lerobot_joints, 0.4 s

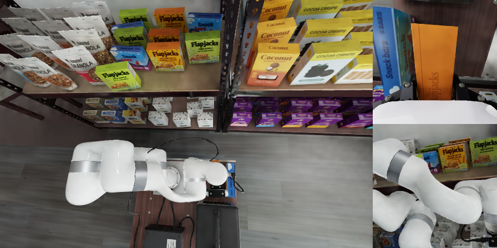R joints -86 -39 -16 -1 55 92, 20 -265 471, 0 -1 -100, -6 100 -1, 41. Camera 0 -250 1346, 32 16 -93, 5 -99 -15
{"j1.pos": -85.6, "j2.pos": -39.4, "j3.pos": -16.4, "j4.pos": -0.8, "j5.pos": 55.3, "j6.pos": 91.7, "grip.pos": 46}

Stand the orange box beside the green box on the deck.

{"j1.pos": -88.8, "j2.pos": -34.1, "j3.pos": -15.3, "j4.pos": -0.6, "j5.pos": 49.5, "j6.pos": 91.3, "grip.pos": 39}
